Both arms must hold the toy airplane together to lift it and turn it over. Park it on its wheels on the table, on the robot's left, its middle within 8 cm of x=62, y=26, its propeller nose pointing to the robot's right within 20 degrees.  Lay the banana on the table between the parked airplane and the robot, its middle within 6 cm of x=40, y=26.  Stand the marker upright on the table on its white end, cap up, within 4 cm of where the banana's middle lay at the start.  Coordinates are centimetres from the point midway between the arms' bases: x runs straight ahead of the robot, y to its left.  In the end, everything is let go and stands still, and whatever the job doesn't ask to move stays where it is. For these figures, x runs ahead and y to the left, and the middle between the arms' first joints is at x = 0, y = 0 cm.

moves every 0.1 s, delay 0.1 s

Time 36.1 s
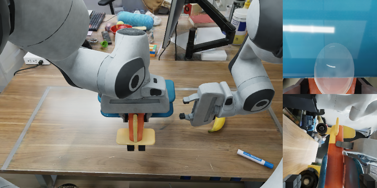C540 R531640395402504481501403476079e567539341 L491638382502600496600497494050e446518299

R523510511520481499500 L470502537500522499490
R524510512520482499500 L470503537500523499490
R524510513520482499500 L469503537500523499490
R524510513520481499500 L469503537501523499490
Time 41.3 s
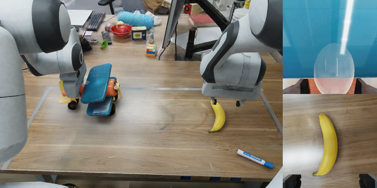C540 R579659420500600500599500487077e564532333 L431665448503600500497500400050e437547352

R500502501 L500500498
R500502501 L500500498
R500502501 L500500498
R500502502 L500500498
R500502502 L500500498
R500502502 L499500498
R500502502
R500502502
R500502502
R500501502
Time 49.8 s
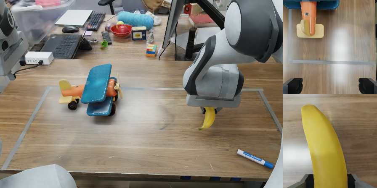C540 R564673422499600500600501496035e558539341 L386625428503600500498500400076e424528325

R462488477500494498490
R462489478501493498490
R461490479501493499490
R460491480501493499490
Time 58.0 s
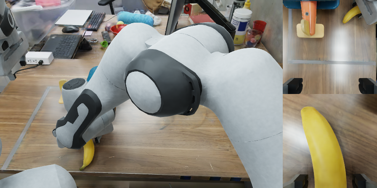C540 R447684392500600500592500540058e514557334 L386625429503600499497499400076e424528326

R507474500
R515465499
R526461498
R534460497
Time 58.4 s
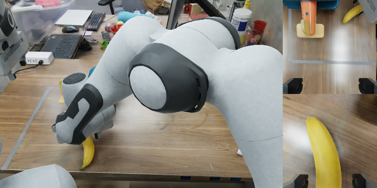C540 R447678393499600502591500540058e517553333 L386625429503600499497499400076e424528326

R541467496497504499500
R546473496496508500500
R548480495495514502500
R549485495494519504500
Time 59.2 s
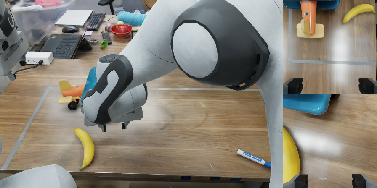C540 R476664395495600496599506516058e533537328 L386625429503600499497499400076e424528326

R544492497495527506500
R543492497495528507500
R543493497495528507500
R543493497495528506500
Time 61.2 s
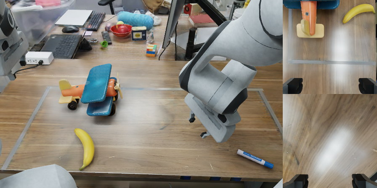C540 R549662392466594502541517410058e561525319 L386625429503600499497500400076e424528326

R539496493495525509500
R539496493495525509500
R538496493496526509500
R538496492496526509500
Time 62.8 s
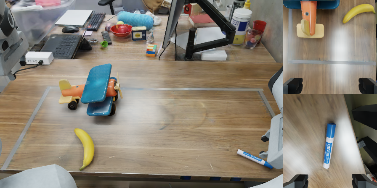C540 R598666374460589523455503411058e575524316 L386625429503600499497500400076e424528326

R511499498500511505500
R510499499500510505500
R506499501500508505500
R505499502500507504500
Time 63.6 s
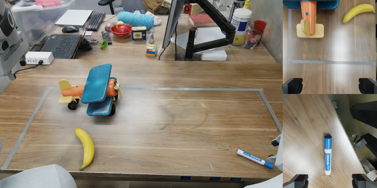C540 R604666371460588526447501415058e577524315 L386625429503600499497499400076e424528326

R504501503500503503500
R502501504500503503500
R500501504500502503500
R500501505500502503500
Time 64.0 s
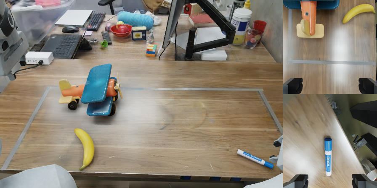C540 R605666370460588527446501416058e578524314 L386625429503600499497499400076e424528326

R500501505500502503500
R500501505500502503500
R501501505500502502500
R502501505
R502501505
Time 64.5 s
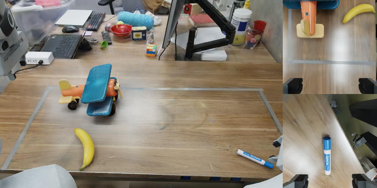C540 R605666370458587527446500416058e578524315 L386625429503600499497499400076e424528326

R502501505
R501502503
R501502502
hold
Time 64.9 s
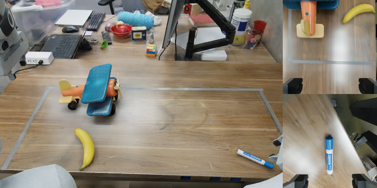C540 R606666371458587528445500417058e578524315 L386625429503600499497499400076e424528326

hold
hold
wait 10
R497509502
R494519504
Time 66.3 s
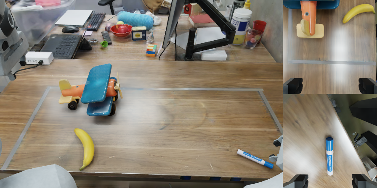C540 R606666371459587528444500417058e578525317 L386625429503600499497499400076e424528326

R491530506
R491537506499497499500
R493539506499496499500
R495535506499496498500
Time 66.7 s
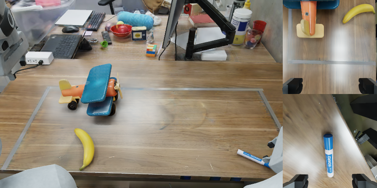C540 R602671373458586529443500418058e578527322 L386625429503600499497499400076e424528326

R497530505499497498500
R498524505499497498500
R499519504500497498500
R499516504500498498500
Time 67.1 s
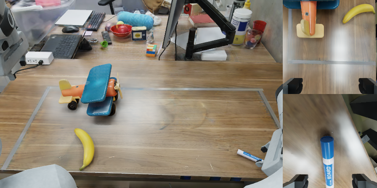C540 R600679375457586528444499417058e579532330 L386625429503600499497499400076e424528326

R499514503501498498500
R499514502501498498500
R500512501500497498500
R500511500500497498500
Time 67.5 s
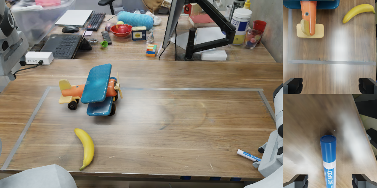C540 R599682376457586528443499418058e579534333 L386625428503600499497499400076e424528326

R500511501500497498500
R501509500500498498500
R502508500500498498500
R502507499500498498500
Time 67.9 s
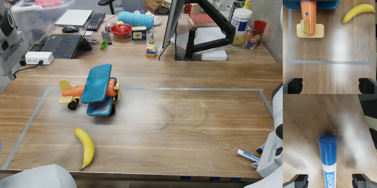C540 R598683376457586528444498417058e579535334 L386625428503600499497499400076e424528326

R502506499501498498500
R502506499501498498500
R502506499501497498500
R502505499500498498500
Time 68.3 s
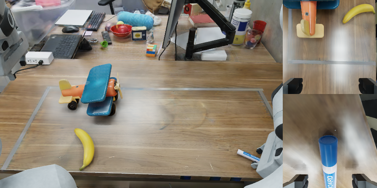C540 R598684376457586528444499417058e579535335 L386625428503600499497499400076e424528326

R502504500
R502502500
hold
hold
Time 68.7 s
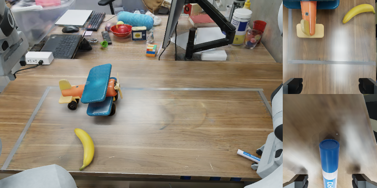C540 R599685376458586527445500416058e579536336 L386625428503600499497499400076e424528326

hold
R500499500500500500460
R500499500500500500460
R500499500500500500460
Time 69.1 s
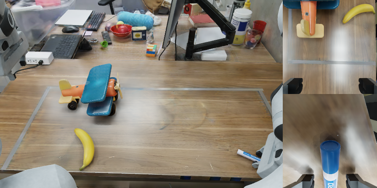C540 R599685376458587527445500416020e579536336 L386625428503600499497499400076e424528326

R500499500500500500480
R500499500500500500484
R500499500500500500484
R500499500500500500484
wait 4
R499493501501499500490
R499488502
R498480504505493498490
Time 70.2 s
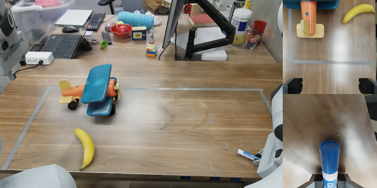C540 R599685376458587527445500416016e579536335 L386625428503600499497499400076e424528326

R496473505509488497490
R495470506513483495490
R494469504515480495490
R492471502516479494490
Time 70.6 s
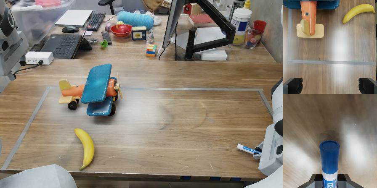C540 R599679381459585532457513411016e578533332 L386625428503600499497499400076e424528326

R491473501516478494490
R489474502517478494490
R488475504517478494490
R487476506518479494490
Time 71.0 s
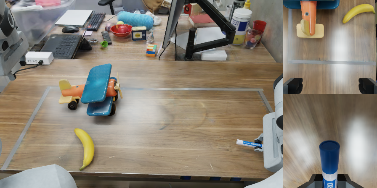C540 R598674383459584536477528407016e577530328 L386625428503600499497499400076e424528326

R486477508518480494490
R486479509518480494490
R485479509518480493490
R486480510518480493490
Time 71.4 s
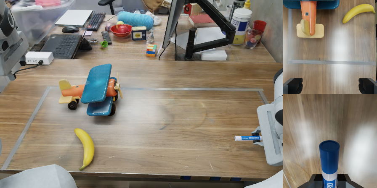C540 R596668388459581541504547412016e576528324 L386625428503600499497499400076e424528326

R486481512519481493490
R486482513519481493490
R487482514519481492490
R487483516519481491490
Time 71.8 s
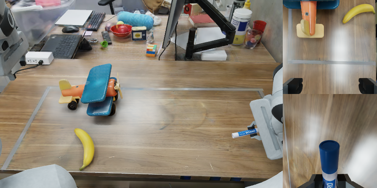C540 R593665392458578546524558422016e575527322 L386625428503600499497499400076e424528326

R487484518519482491490
R487485519519482491490
R488486519519482491490
R488487520519482490490
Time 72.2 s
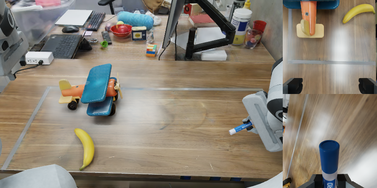C540 R590662397458575552545566440016e574526322 L386625428503600499497499400076e424528326

R489489520519483489490
R488490521519483489490
R488492521519483489490
R489494521518483488490
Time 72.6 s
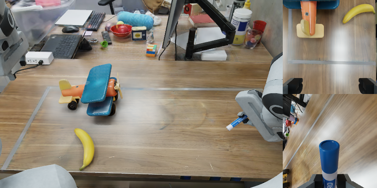C540 R588659403458571557564568463016e573526322 L386625429503600499497499400076e424528326

R489496522518483488490
R490499522518483487490
R490501523518484487490
R490504523518484487490
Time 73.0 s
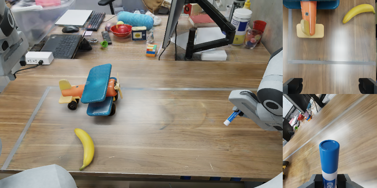C540 R584656410458566563580560490016e572527323 L386625429503600499497499400076e424528326

R490505524518484487490
R490507524518485486490
R491507524518485485490
R491508524518486485490
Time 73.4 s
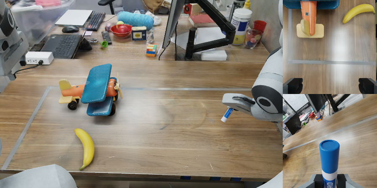C540 R582656415458561567587548511016e571529326 L386625429503600499497499400076e424528326

R491509524518486485490
R491511524518486484490
R492512523517486484490
R493514523517487484490
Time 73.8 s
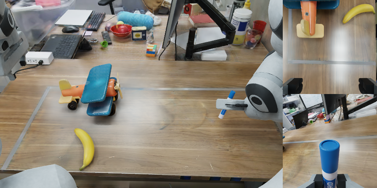C540 R579658421459557571591527530016e570531331 L386625429503600499497499400076e424528326

R493514522517487484490
R496512517513491489490
R499513514509494493490
R501513511507496496490
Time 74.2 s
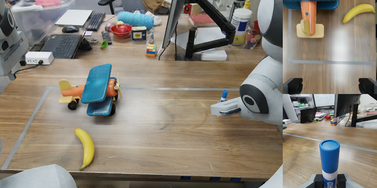C540 R576662426459553574589507545016e569535336 L386625429503600499497499400076e424528326

R501512510506497497490
R501512509505498497490
R501511509504498498490
R502509508504499498490
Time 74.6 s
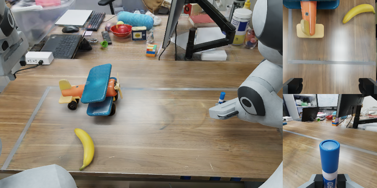C540 R575664428459552575588502547016e569537339 L386625429503600499497499400076e424528326

R502508508503499499490
R502509507
R502507506
R503505506
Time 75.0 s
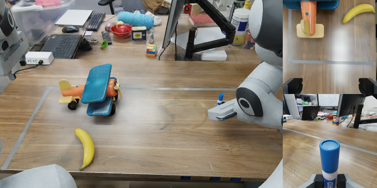C540 R575666429459552575588500548016e569539341 L386625429503600499497499400076e424528326

R503503505
R503502504
R503502504
R503502504
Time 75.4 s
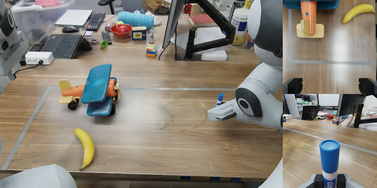C540 R575667429459552575588500548016e569539342 L386625429503600499497499400076e424528326

R503502503
R502502502
hold
hold
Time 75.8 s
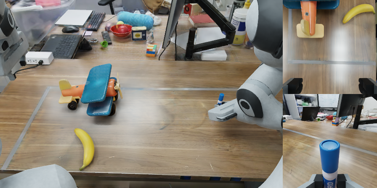C540 R576668430459550576588500548016e568540342 L386625429503600499497499400076e424528326

hold
R499502500
R500505500
R500508499
R500510499
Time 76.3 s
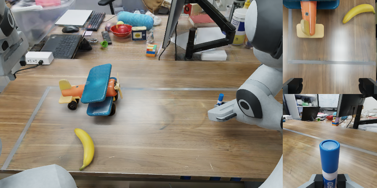C540 R576668430459550576588500548016e568541343 L386625429503600499497499400076e424528326

R500511500
R501511500
R501511501
R501513500
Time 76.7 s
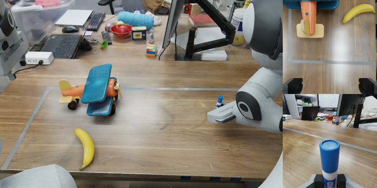C540 R576670430459550576588500548016e568542344 L386625429503600499497499400076e424528326

R500500500500500500490
hold
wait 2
R500500500500500500539
R500500500500500500539
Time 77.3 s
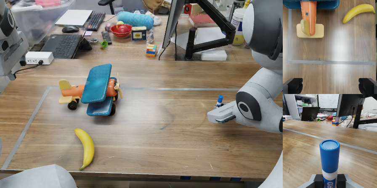C540 R576670431459549577588500548020e568542344 L386625429503600499497499400076e424528326

R500500500500500500534
R500500500500500500513
hold
hold
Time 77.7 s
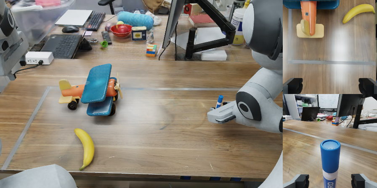C540 R576670431459549577588500548055e568542344 L386625429503600499497499400076e424528326

hold
R503497494
R507493489
R512484479
R516475470
R516463463
R514454461
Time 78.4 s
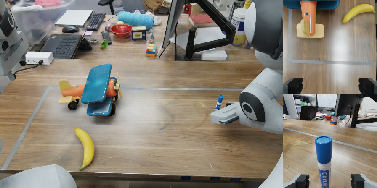C540 R579669428460550577589499546055e569540342 L386625429503600499497499400076e424528326

R510457465
R506463470
R501475477499499503500
R499485482498499503500
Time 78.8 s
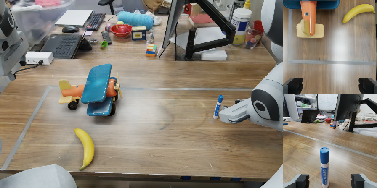C540 R583659422461549578588497547055e570533334 L386625429503600499497499400076e424528326

R498492486497499502500
R498494488497498502500
R498494489497498502500
R499494489497499502500
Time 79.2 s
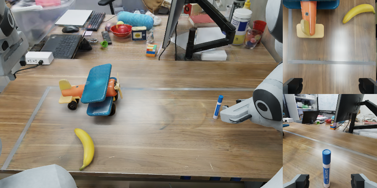C540 R583658420460549577588497547055e571532332 L386625429503600499497499400076e424528326

R500494491
R500494493
R500495496
R499497498
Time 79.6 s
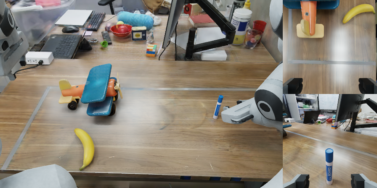C540 R583657418459549577588499548055e571531330 L386625429503600499497499400076e424528326

hold
R499502501
R499503502
R499503502
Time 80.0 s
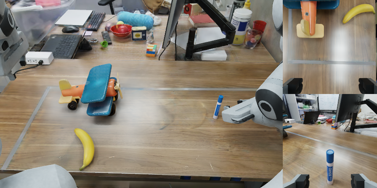C540 R583656417459549577588500547055e571530329 L386625429503600499497499400076e424528326

R500503502
R500503502
R501502502
R501502502
R501502502
R501502502
R500502502
R500502502
R500502502
R501502502
R501502502
R501501502
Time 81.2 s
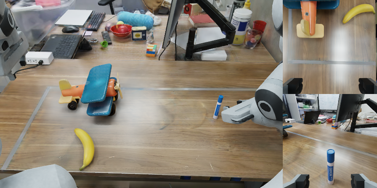C540 R583656417459550576588500548055e571530329 L386625429503600499497499400076e424528326

hold
hold
hold
hold
